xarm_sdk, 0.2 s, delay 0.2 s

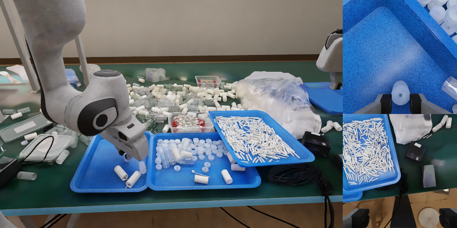R 324 -391 302, -3 0 -100, 0 -100 0, 78. L 325 209 36, 5 -3 -100, -56 -83 0, 20. Camera -168 14 498, 85 7 -52, 8 -100 0
right.set_servo_cartesian([323.6, -391.4, 301.9, 179.8, 1.8, 0.3])
right.set_gripper_position(850)
left.set_servo_cartesian([324.6, 209.1, 36.1, -179.9, -3.1, -33.7])
left.set_gripper_position(215)

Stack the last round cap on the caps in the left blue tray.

left.set_servo_cartesian([319.9, 211.7, 37.0, -179.9, -2.8, -33.8])
left.set_gripper_position(191)
